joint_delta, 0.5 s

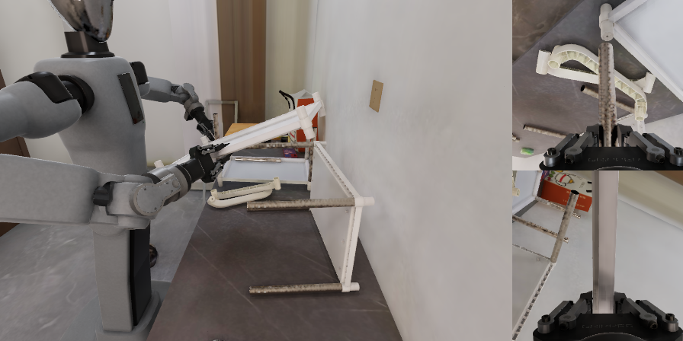R joints -128 4 65 121 -52 15 38, 400 -149 389, 48 88 7, -39 14 91, 21. L joints 151 -51 -98 -120 136 -9 -56, 263 387 228, 58 -53 -62, 67 74 0, 21. Camera 514 -856 646, -5 91 -41, 100 6 0

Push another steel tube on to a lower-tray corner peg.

R500500500500500500500479 L495505518511508512507479
